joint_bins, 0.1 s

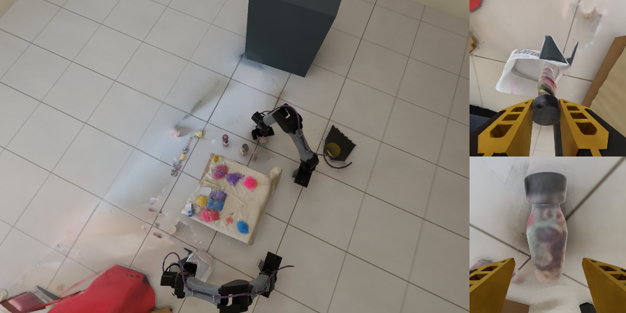R joints -26 142 70 -20 0 27, 319 -464 -174, -3 2 -100, -79 -61 1, 92. L joints 20 122 90 -56 0 8, 384 448 24, 5 1 -100, 20 -98 0, 30. Camera 292 104 1285, 10 -24 -97, -92 -40 1

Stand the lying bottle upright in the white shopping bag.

128 130 128 130 128 128 255 128 129 128 129 128 128 0
